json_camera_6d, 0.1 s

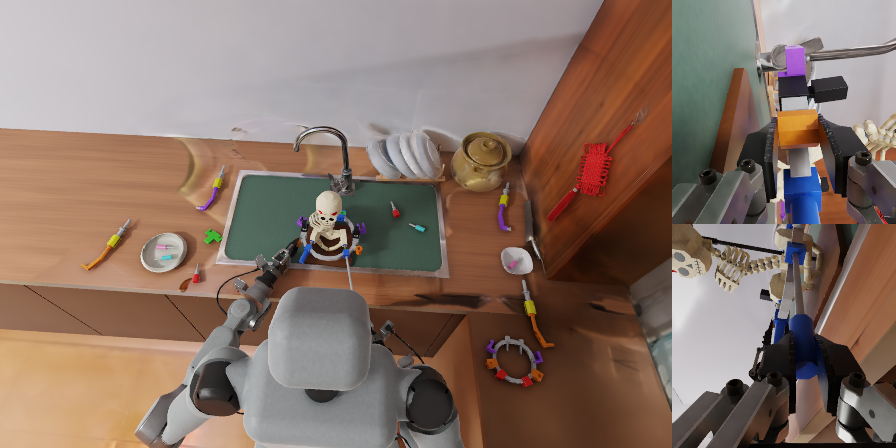R 56 245 1231, -40 -74 54, 17 52 83, 16. L -133 65 1350, 54 -71 46, 0 -55 -84, 24. Camera 1227, 0 -55 -84
{"right": {"position": [0.056, 0.245, 1.231], "rotation": [0.899, -0.429, 0.085, 0.171, 0.524, 0.835], "gripper": 0.016}, "left": {"position": [-0.133, 0.065, 1.350], "rotation": [-0.844, -0.449, 0.293, 0.001, -0.547, -0.837], "gripper": 0.024}}

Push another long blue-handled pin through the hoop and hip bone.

{"right": {"position": [0.054, 0.241, 1.234], "rotation": [0.900, -0.427, 0.088, 0.167, 0.525, 0.835], "gripper": 0.000}, "left": {"position": [-0.133, 0.064, 1.350], "rotation": [-0.844, -0.449, 0.293, 0.000, -0.547, -0.837], "gripper": 0.013}}
